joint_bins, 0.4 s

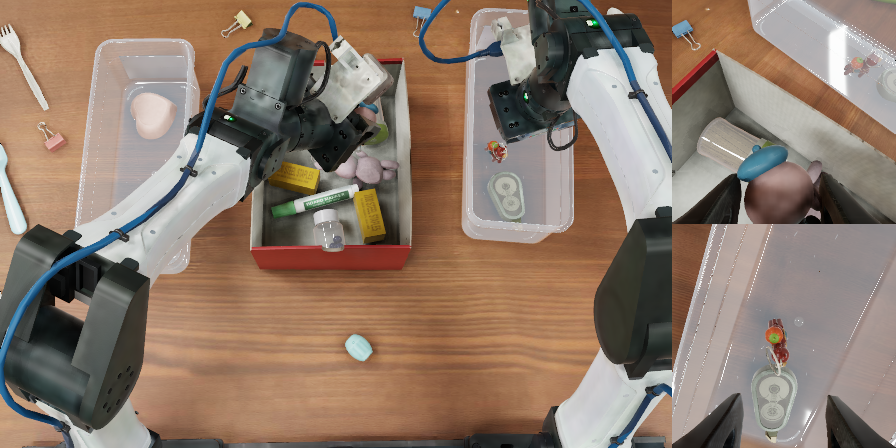R joints 5 111 92 -60 0 -12, 408 -225 127, 18 1 -98, 26 -96 4, 39. L joints -27 107 73 -12 23 18, 410 -27 138, 40 -63 -66, -82 -57 6, 38. Camera 26 10 906, 31 0 -95, -1 -100 0

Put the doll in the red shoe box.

127 128 126 130 128 127 106 125 129 123 138 125 121 0
